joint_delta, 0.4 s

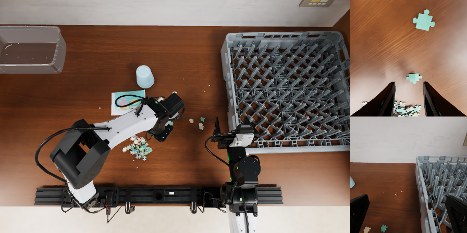R joints -1 1 1 -5 -4 1, 246 -240 176, 99 5 -9, 5 -100 -2, 94. L joints -45 111 72 -53 -1 -10, 238 14 29, -2 4 -100, -58 -82 -2, 35. Camera 32 -45 885, 30 -1 -95, 0 -100 1

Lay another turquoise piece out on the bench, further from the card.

L491479480522504475501
